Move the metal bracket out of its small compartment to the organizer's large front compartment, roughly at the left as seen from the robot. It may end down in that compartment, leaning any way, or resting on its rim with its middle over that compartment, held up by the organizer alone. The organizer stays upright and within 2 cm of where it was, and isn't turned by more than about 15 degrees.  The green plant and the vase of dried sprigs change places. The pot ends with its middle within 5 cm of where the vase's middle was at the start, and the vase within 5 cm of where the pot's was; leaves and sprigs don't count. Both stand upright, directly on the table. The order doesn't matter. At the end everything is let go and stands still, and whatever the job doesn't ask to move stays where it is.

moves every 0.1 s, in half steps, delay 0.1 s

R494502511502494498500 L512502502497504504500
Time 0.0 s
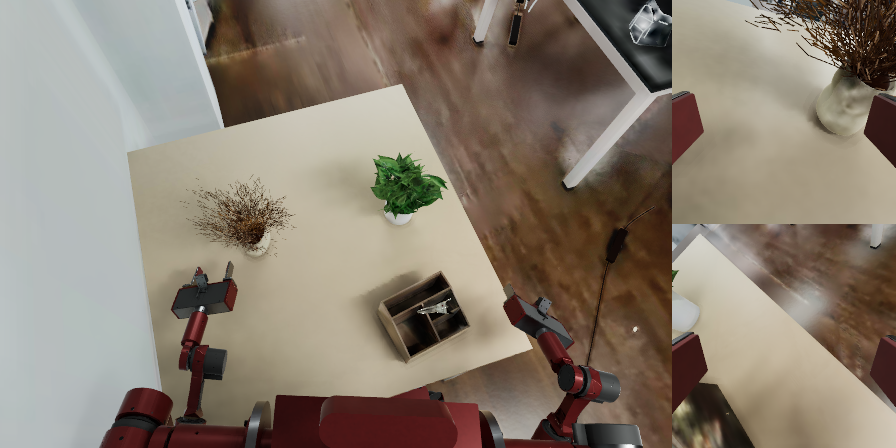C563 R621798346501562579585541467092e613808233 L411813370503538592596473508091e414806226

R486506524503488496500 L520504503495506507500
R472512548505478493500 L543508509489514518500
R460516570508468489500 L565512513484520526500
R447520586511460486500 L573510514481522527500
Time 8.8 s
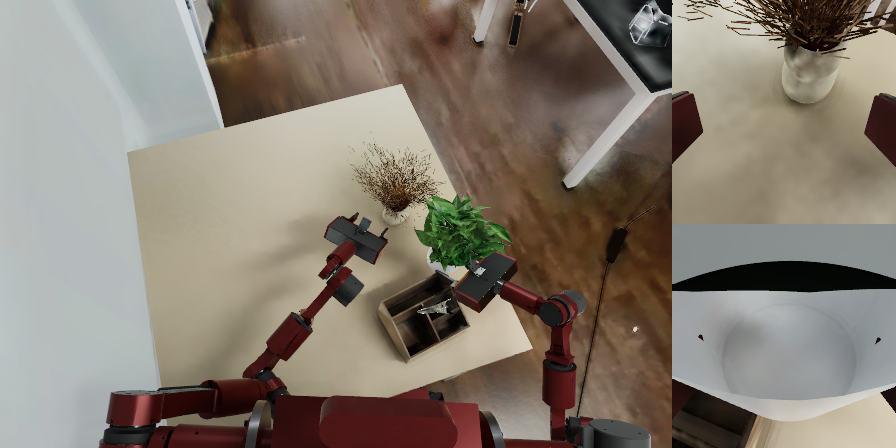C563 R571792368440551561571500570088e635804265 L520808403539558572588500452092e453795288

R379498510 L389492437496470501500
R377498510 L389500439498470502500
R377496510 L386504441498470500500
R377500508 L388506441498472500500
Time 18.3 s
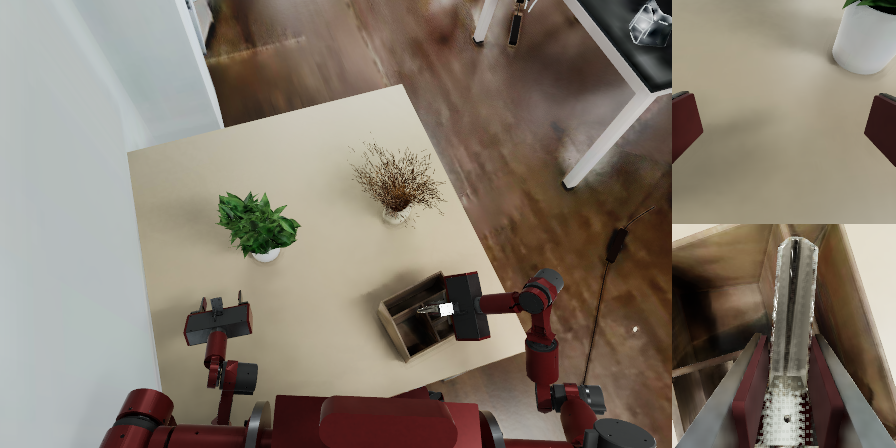C563 R560799337443581516483470594021e629799285 L419809346484562577598500520092e430805223

R479406490490498500490
R479398490484496501490
R476400488480494501490
R472402487478492500490
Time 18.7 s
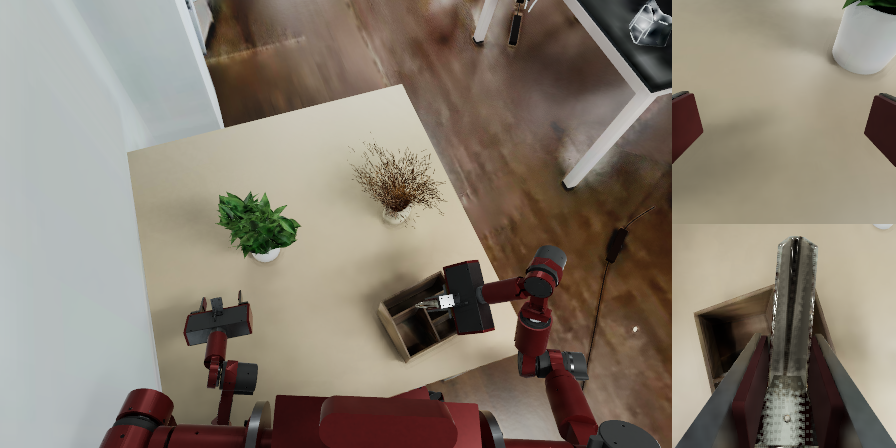C563 R556779334443582507482479596021e618790303 L419809346484562577598500520092e430805223

R447430477467490503490
R426462469457490503490
R441524478463492502490e467504492
R461574489473492502490e512538464
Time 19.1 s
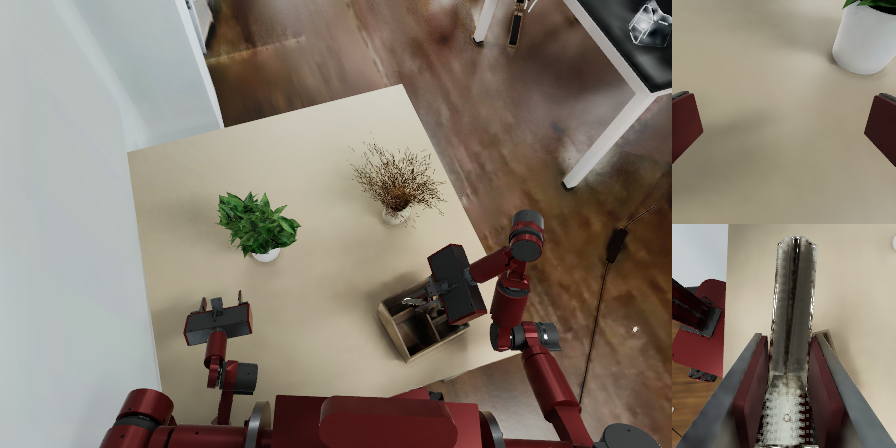C563 R544767330441579483476503597021e602781314 L419809346484562577598500520092e430805223

R482596499482496501490
R493602505488500500490
R497596506492500499490
R495586507
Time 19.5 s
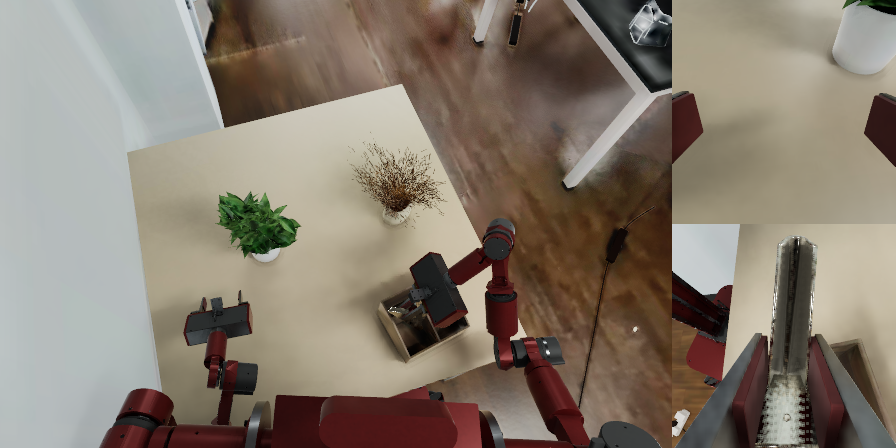C563 R539787330441576471472515595021e606789305 L419809346484562577598500520092e430805223

R495558503
R498534502
R500522502
R500518502
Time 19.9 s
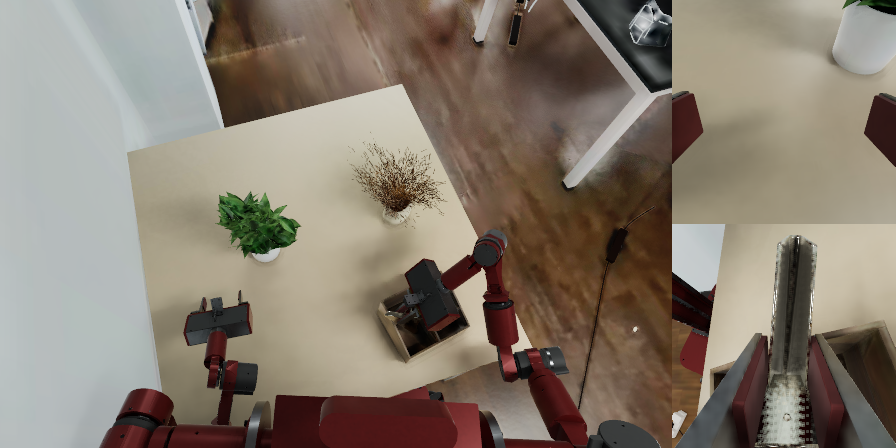C563 R539798330442576471473516595021e609793300 L419809346484562577598500520092e430805223

R500510502
hold
hold
hold
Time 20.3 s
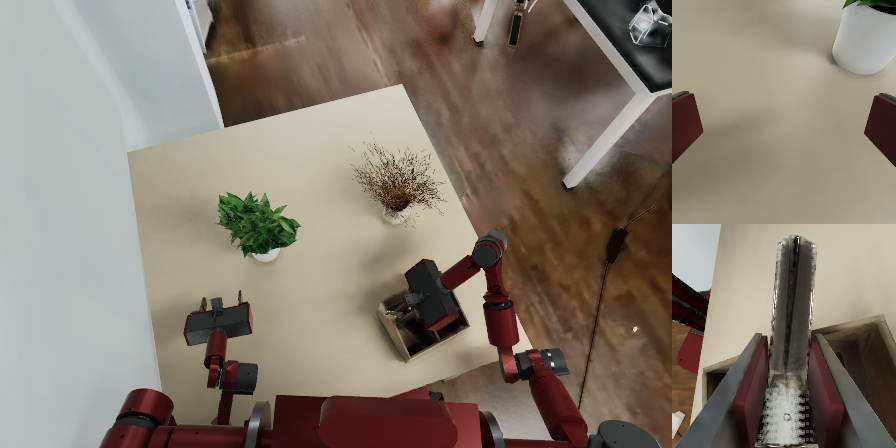C563 R539800331442576471473516595021e609793299 L419809346484562577598500520092e430805223

R500500500500500500524
R500500500500500500524
R500500500500500500512
hold
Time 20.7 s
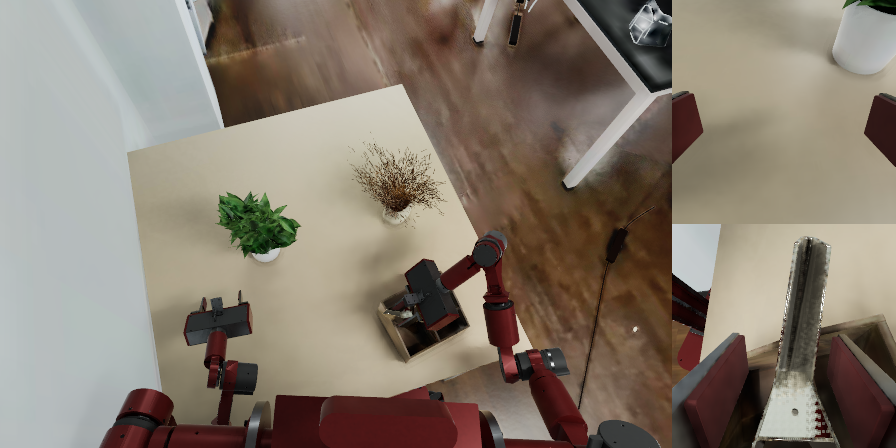C563 R539800331442576471473516595044e609793299 L419809346484562577598500520092e430805223

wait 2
R506490503500500500505
R513480506500500500505
R528456513500500500515
R539436521500500500514
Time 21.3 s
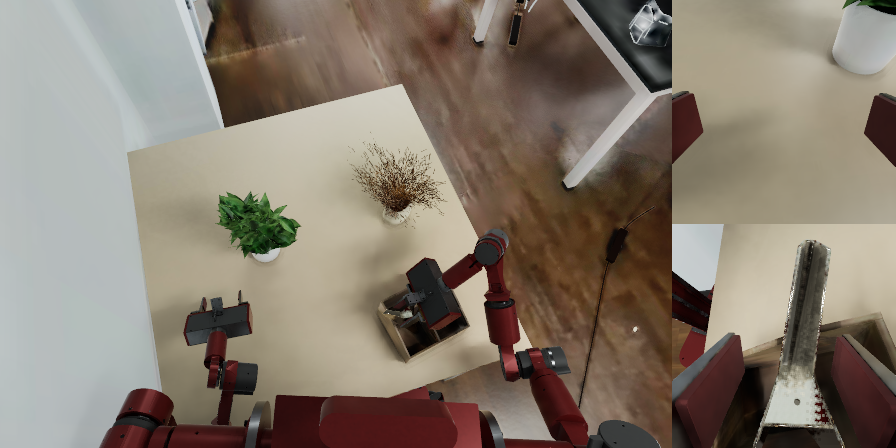C563 R541797332442576470472516595054e610792301 L419809346484562577598500520092e430805223

R541432523500500500518
R541432523500500500515
R532450517500500500508
R520470512500500500505
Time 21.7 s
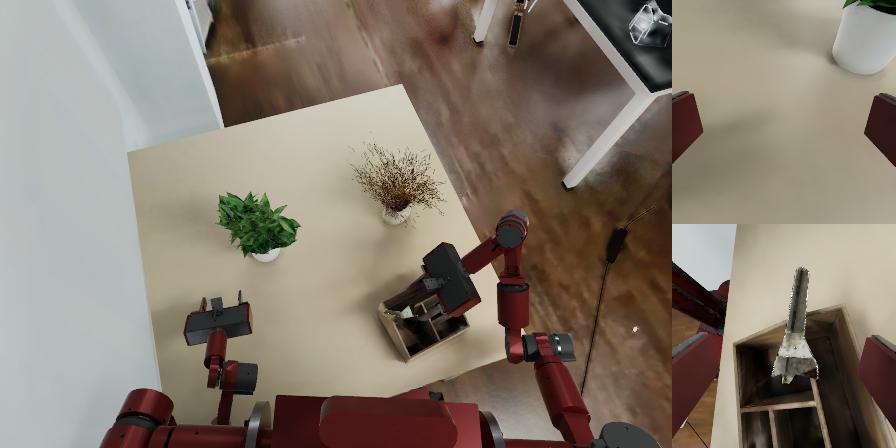C563 R549783336442576470472516595079e612785309 L419809346484562577598500520092e430805223

R508486503
R502496500
hold
hold
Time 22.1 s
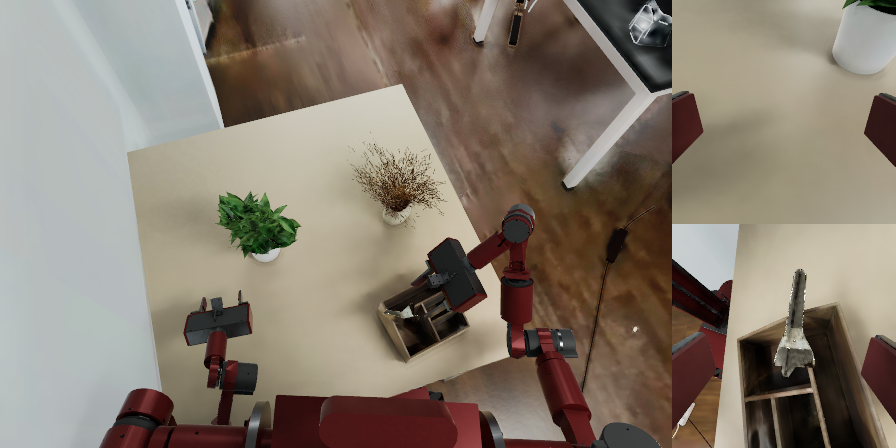C563 R551781337442576470472516595082e612783312 L419809346484562577598500520092e430805223

hold
hold
hold
hold
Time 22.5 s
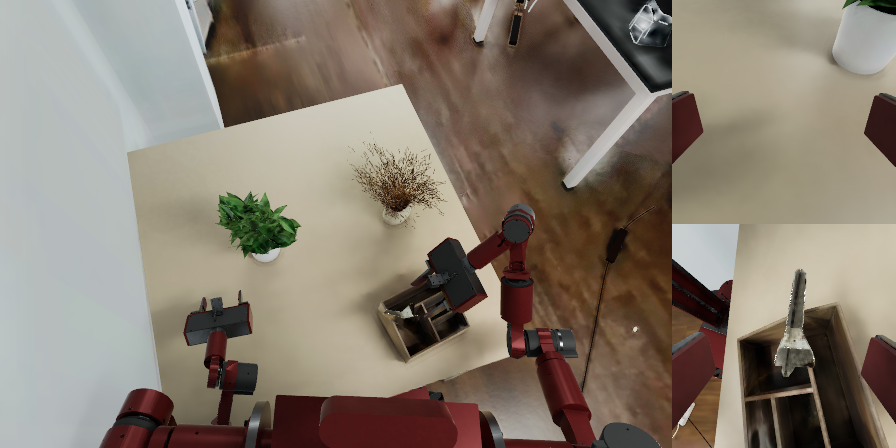C563 R551781337442576470472516595082e612783312 L419809346484562577598500520092e430805223

hold
hold
hold
hold
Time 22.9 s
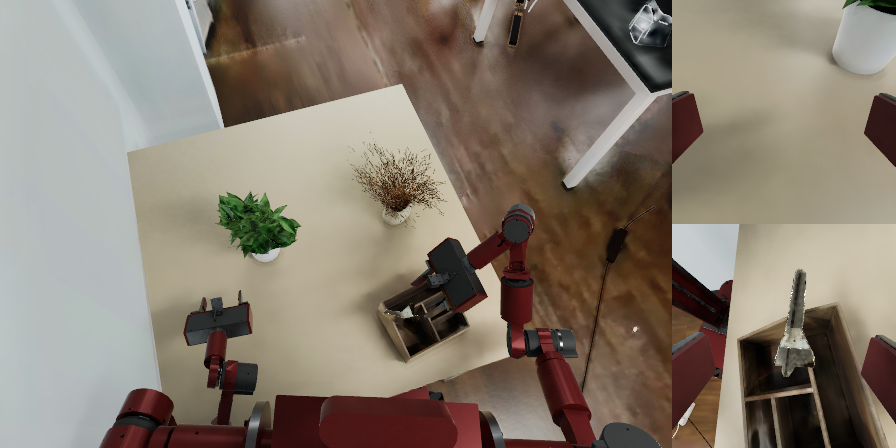C563 R551781337442576470472516595082e612783312 L419809346484562577598500520092e430805223

hold
hold
hold
hold
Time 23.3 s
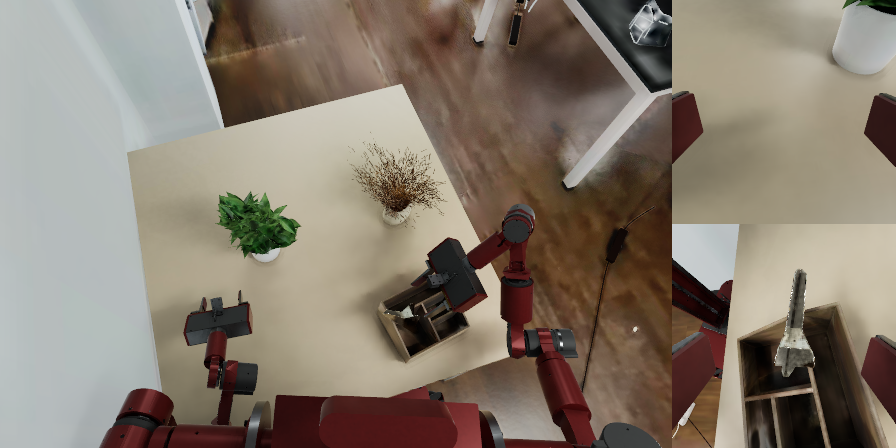C563 R551781337442576470472516595082e612783312 L419809346484562577598500520092e430805223

done
